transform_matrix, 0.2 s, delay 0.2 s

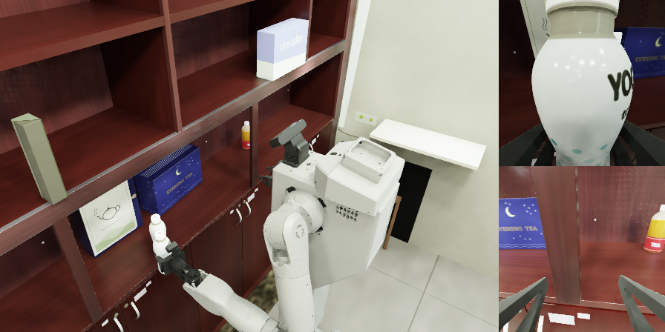R 501 -414 89, 99 12 1, 12 -99 -1, 89. L 503 336 113, 99 -16 -5, -16 -99 0, 56. Base. Camera -429 1001 1292, 49 -67 -56, -81 -59 0
right matrix: -0.011 0.123 0.992 0.501 -0.009 -0.992 0.123 -0.414 1.000 -0.007 0.012 0.089; gripper: 0.089
left matrix: 0.051 -0.165 0.985 0.503 -0.012 -0.986 -0.164 0.336 0.999 -0.004 -0.053 0.113; gripper: 0.056
base: 0.000 0.000 0.000

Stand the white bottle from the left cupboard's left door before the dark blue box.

right matrix: 0.003 0.089 0.996 0.512 -0.010 -0.996 0.089 -0.469 1.000 -0.010 -0.002 0.082; gripper: 0.090
left matrix: 0.053 -0.161 0.985 0.511 -0.011 -0.987 -0.161 0.278 0.999 -0.002 -0.054 0.112; gripper: 0.015
